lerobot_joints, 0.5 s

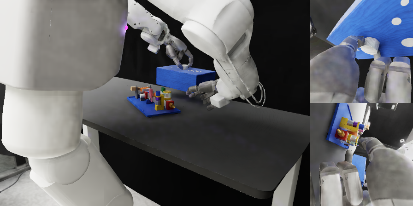R joints 34 -56 35 74 -73 27 25, 371 -197 91, -35 87 -35, -85 -14 50, 25, tips -41 -83 195, -38 -113 194, -19 -80 97, 0 -82 92, 20 -87 81. L joints 104 -6 -51 57 -46 -7 0, 580 -28 151, -5 -34 -94, 99 -14 0, 30, tips -43 81 196, -42 120 197, -17 78 100, 1 80 93, 21 82 84. Camera -416 -699 347, 73 62 -30, 65 -76 0
{"right_j1.pos": 34.5, "right_j2.pos": -56.0, "right_j3.pos": 35.4, "right_j4.pos": 74.0, "right_j5.pos": -73.4, "right_j6.pos": 26.9, "right_j7.pos": 24.7, "right_grip.pos": 26, "right_thumb_x.pos": -41.2, "right_thumb_y.pos": -82.5, "right_thumb_z.pos": 194.7, "right_index_x.pos": -37.8, "right_index_y.pos": -112.8, "right_index_z.pos": 194.1, "right_middle_x.pos": -19.2, "right_middle_y.pos": -79.8, "right_middle_z.pos": 96.6, "right_ring_x.pos": 0.3, "right_ring_y.pos": -82.0, "right_ring_z.pos": 92.4, "right_little_x.pos": 20.0, "right_little_y.pos": -87.4, "right_little_z.pos": 80.9, "left_j1.pos": 103.5, "left_j2.pos": -6.3, "left_j3.pos": -51.0, "left_j4.pos": 56.7, "left_j5.pos": -46.4, "left_j6.pos": -6.9, "left_j7.pos": 0.1, "left_grip.pos": 31, "left_thumb_x.pos": -43.5, "left_thumb_y.pos": 81.4, "left_thumb_z.pos": 195.9, "left_index_x.pos": -41.8, "left_index_y.pos": 119.8, "left_index_z.pos": 197.2, "left_middle_x.pos": -16.6, "left_middle_y.pos": 78.2, "left_middle_z.pos": 100.3, "left_ring_x.pos": 1.2, "left_ring_y.pos": 79.6, "left_ring_z.pos": 93.0, "left_little_x.pos": 20.8, "left_little_y.pos": 82.4, "left_little_z.pos": 84.1}

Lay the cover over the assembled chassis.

{"right_j1.pos": 34.5, "right_j2.pos": -56.0, "right_j3.pos": 35.4, "right_j4.pos": 74.0, "right_j5.pos": -73.4, "right_j6.pos": 26.9, "right_j7.pos": 24.7, "right_grip.pos": 28, "right_thumb_x.pos": -40.9, "right_thumb_y.pos": -83.3, "right_thumb_z.pos": 194.3, "right_index_x.pos": -37.5, "right_index_y.pos": -111.9, "right_index_z.pos": 193.8, "right_middle_x.pos": -19.2, "right_middle_y.pos": -79.9, "right_middle_z.pos": 96.5, "right_ring_x.pos": 0.2, "right_ring_y.pos": -82.0, "right_ring_z.pos": 92.4, "right_little_x.pos": 20.0, "right_little_y.pos": -87.5, "right_little_z.pos": 80.9, "left_j1.pos": 108.8, "left_j2.pos": -8.3, "left_j3.pos": -51.1, "left_j4.pos": 63.9, "left_j5.pos": -46.6, "left_j6.pos": -6.9, "left_j7.pos": -2.3, "left_grip.pos": 0, "left_thumb_x.pos": -43.4, "left_thumb_y.pos": 81.3, "left_thumb_z.pos": 195.9, "left_index_x.pos": -41.7, "left_index_y.pos": 119.7, "left_index_z.pos": 197.2, "left_middle_x.pos": -16.6, "left_middle_y.pos": 78.2, "left_middle_z.pos": 100.3, "left_ring_x.pos": 1.2, "left_ring_y.pos": 79.7, "left_ring_z.pos": 92.9, "left_little_x.pos": 20.8, "left_little_y.pos": 82.4, "left_little_z.pos": 84.1}
